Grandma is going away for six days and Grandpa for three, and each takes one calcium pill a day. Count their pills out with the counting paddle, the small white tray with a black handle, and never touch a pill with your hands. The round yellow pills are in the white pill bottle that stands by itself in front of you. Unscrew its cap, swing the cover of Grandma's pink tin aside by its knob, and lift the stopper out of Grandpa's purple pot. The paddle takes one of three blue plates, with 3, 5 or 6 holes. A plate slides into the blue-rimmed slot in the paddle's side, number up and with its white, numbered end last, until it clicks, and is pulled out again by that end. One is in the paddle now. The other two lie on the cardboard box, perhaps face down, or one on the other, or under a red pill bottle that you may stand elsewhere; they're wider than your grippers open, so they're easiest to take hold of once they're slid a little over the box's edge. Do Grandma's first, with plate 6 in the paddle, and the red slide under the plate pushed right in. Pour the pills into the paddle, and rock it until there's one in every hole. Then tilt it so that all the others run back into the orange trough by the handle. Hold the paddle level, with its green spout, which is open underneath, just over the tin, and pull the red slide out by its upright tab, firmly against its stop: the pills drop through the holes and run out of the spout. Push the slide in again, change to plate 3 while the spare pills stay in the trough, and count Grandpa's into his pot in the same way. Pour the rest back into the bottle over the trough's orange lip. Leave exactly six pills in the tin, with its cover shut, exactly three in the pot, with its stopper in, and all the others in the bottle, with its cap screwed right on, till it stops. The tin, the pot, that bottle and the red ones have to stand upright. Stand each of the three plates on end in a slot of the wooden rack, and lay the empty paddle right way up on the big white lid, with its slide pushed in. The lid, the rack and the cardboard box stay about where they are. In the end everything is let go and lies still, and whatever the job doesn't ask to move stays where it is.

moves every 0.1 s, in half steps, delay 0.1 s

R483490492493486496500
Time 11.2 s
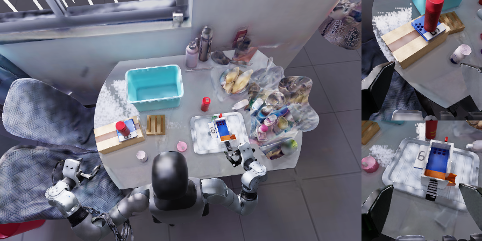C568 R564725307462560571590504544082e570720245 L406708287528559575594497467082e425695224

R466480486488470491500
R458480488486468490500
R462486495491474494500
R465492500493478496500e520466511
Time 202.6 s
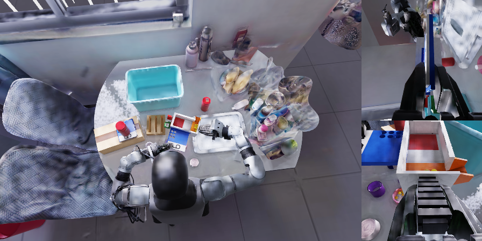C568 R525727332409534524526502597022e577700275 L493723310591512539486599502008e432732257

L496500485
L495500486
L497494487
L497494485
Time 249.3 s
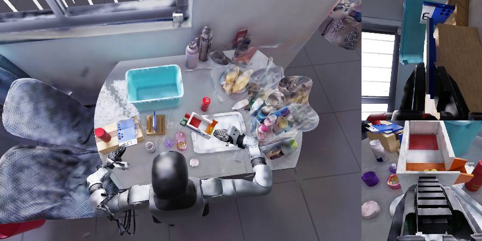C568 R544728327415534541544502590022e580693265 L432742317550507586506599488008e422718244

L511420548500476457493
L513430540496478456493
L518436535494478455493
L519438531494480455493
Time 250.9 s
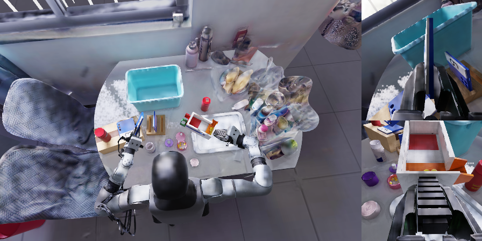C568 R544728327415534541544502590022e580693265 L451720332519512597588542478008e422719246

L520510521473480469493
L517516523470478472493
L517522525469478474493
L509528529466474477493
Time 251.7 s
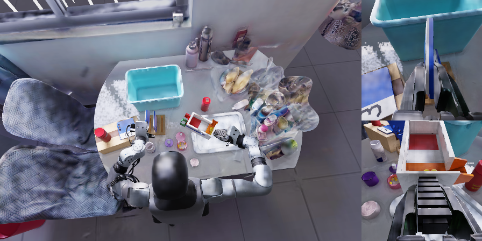C568 R544728327415534541544502590022e580693265 L458726342504541591600504494008e429725271

L494518517488486497493
L493512513496490501493
L493504511502492500493
L491500512504494501493
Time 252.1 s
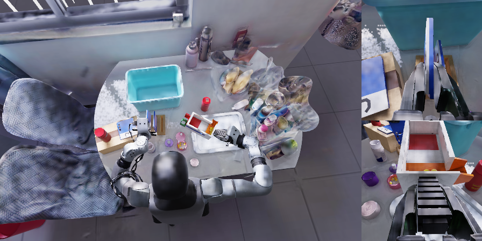C568 R544728327415534541544502590022e580693265 L458732344499551586600501500008e432726275

L491496510506494501493
L493494511505494503493
L493492511505494503493
L493492511503494503493
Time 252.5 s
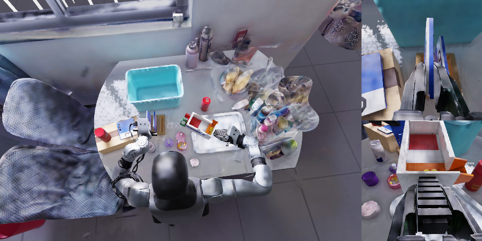C568 R544728327415534541544502590022e580693265 L458735344498551586600501502008e433727274

L491492510504494501493
L493488511506496501493
L491484510508496502493
L494480509508496502493
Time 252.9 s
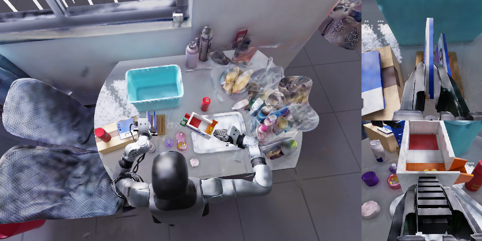C568 R544728327415534541544502590022e580693265 L458736345498552585600500503008e433727274

L492480508505496503493
L494478509505496503493
L494480507505498503493
L496480507506498501493
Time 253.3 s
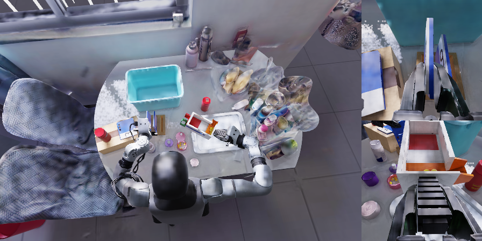C568 R544728327415534541544502590022e580693265 L458736345497552585600501503008e433727274

L496480507506498501493
L494480507506498501493
L494480507506498501493
L494480507506496501493
L494480507505496503493
L494480507506496501493
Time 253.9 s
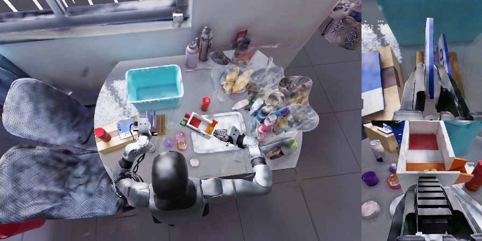C568 R544728327415534541544502590022e580693265 L458737345497552585600500503008e433727274

L496480507506498501493
L496478509508498502493
L496478509508498502493
L494480509508498502493
L494480509505496503493
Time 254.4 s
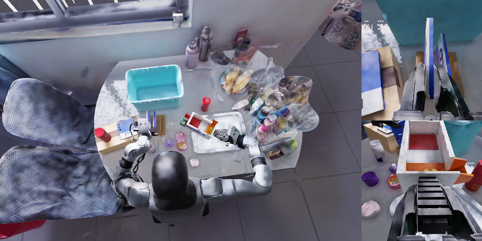C568 R544728327415534541544502590022e580693265 L458737345498552585600500502008e433727274

L492478508505496503493
L494478509505496503493
L494480507506498501493
L494480507508496502493
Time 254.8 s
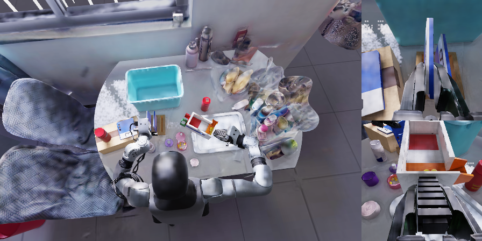C568 R544728327415534541544502590022e580693265 L458737345497552585600500503008e433727274

L494480507508496502493
L494478509508496502493
L494476509507496504493
L494478509507496504493
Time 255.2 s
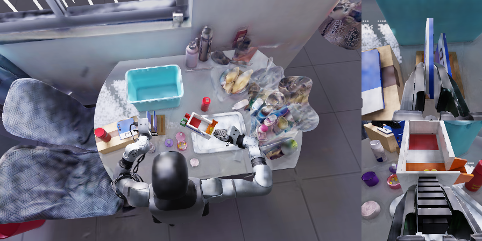C568 R544728327415534541544502590022e580693265 L458737345498552585600500503008e433728274

L494478509505498503493
L496478509506498501493
L496482507
L497486505504498501493
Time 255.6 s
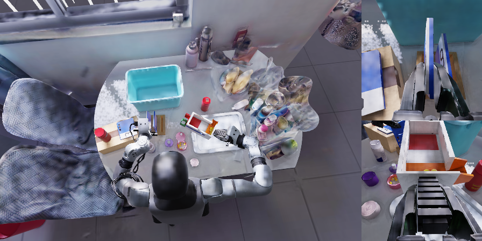C568 R544728327415534541544502590022e580693265 L458737345497552585600501503008e433728274

L499490504
L499492504504500501493
L499490504
L499490506
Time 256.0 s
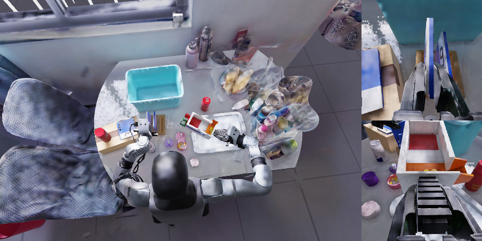C568 R544728327415534541544502590022e580693265 L458737344498553585600500503008e433728274

L497490505
L497490505
L497490503
L497490503
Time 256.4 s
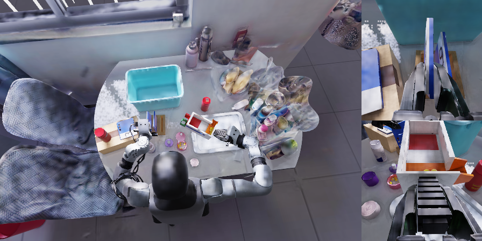C568 R544728327415534541544502590022e580693265 L458737344498552585600500503008e433728274

L497490503
L497490503
L497490503
L497490503
L499490504
L499490504
L499492504
L499494504
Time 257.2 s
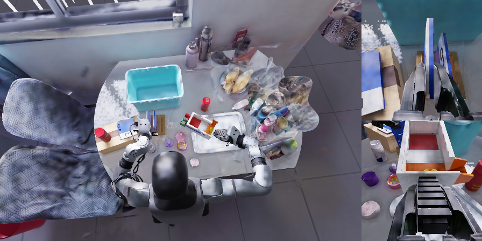C568 R544728327415534541544502590022e580693265 L458737345497552585600501503008e433728274

L499494504
L499494504
L499494504
L499494504
L499494504
L500494502
L500496502
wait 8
L497496503496498499493
L496496507494498499493
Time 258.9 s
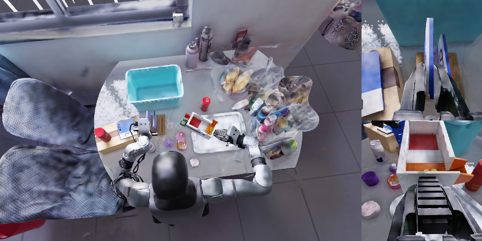C568 R544728327415534541544502590022e580693265 L458736345497551586600501503008e433727274

L497500505492500498493
L495502505490500500493
L494500507490498500493
L495500505492498500493
